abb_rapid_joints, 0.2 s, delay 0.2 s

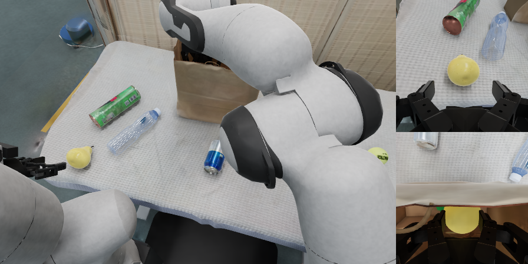R joints 43 45 -14 -66 13 105 160, 600 169 193, -11 -2 -99, -6 100 -1, 47. L joints 40 -5 38 -163 -64 133 86, 191 523 108, 67 -21 -72, -5 -97 23, 85. Camera -15 6 811, 52 15 -84, 28 -96 1
T_ROB_R: MoveAbsJ [42.8,45.5,-13.7,-66.3,12.8,104.7,160.1], vmax, fine, tool0;
T_ROB_R: g_MoveTo 47.1;
T_ROB_L: MoveAbsJ [39.6,-4.9,38.0,-162.9,-63.6,132.8,85.7], vmax, fine, tool0;
T_ROB_L: g_MoveTo 84.8;

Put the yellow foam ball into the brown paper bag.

T_ROB_R: MoveAbsJ [47.4,47.3,-19.6,-71.2,18.5,109.9,157.1], vmax, fine, tool0;
T_ROB_R: g_MoveTo 8.3;
T_ROB_L: MoveAbsJ [34.9,5.3,34.0,-160.4,-79.1,132.1,94.0], vmax, fine, tool0;
T_ROB_L: g_MoveTo 85.0;
